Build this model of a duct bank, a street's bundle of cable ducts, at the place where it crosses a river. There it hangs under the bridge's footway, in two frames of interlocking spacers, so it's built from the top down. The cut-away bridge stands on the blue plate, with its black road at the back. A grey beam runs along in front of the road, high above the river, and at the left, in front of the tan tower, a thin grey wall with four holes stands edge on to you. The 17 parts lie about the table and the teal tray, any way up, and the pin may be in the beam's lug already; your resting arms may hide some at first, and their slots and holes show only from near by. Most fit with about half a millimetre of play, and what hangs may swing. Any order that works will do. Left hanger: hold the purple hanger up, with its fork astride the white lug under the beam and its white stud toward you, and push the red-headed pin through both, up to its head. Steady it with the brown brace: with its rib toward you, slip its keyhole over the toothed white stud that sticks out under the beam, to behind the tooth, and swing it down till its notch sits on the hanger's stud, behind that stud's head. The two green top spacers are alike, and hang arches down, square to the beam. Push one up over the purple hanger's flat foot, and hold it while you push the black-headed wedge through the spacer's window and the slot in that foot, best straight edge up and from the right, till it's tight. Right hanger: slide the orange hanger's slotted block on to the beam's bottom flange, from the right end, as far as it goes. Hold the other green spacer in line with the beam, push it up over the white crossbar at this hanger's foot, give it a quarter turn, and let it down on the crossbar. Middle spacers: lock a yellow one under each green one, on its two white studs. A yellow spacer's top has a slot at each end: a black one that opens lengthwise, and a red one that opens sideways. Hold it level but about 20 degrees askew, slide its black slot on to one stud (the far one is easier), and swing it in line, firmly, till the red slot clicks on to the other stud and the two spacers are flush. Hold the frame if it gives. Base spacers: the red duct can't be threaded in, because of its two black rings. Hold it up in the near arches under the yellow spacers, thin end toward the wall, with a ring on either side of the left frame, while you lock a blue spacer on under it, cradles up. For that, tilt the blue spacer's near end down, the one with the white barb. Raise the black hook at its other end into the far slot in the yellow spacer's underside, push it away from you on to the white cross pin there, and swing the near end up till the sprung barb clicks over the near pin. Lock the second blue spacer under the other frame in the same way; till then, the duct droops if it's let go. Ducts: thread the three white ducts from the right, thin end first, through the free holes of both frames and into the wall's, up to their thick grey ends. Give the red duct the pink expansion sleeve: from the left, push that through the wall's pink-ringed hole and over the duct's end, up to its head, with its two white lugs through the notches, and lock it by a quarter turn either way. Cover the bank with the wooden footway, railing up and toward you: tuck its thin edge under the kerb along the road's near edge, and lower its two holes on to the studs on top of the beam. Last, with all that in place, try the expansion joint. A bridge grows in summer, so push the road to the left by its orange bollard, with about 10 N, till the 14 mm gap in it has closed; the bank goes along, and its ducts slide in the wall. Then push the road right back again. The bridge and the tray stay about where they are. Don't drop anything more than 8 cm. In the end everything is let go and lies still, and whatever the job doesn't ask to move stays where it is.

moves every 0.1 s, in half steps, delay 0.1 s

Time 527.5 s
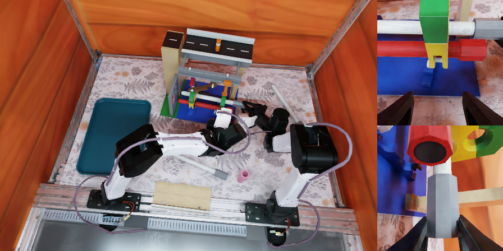C563 R565714384445520581508405529028 L538712363514552584598502482049

R522512500497510492490
R520512502499510492490
R518512503499508492490
R516512505497508492490
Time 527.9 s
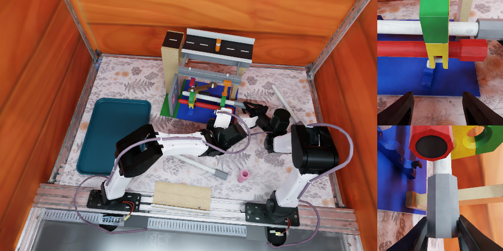C563 R565714384446520582508405529028 L538712363514552584598502482049

R516512505497508492490
R517508509500510494490
R517504513502510494490
R518498519504512494490
R516496523506512496490
R516490527508514495490
R516490529508514495490
R510492527508514497490
R502490528506512498490
R496490528506512498490
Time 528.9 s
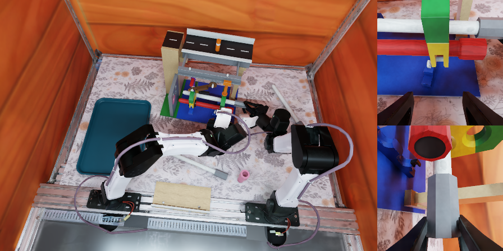C563 R566713384447519582508404528028 L538712363514552584598502482049

R498490526506512498490
R494492527504510498490
R492496525502508500490
R488498525500508500490
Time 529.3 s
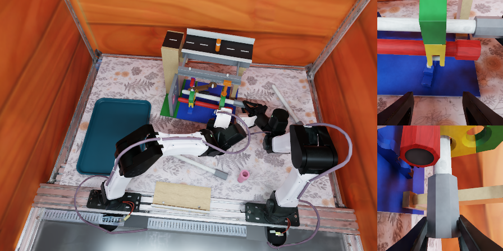C563 R565713385448519583508404527028 L538712363514552584598502482049

R486500523500508500490
R488500525500508500490
R488498523500508500490
R486498523500508500490
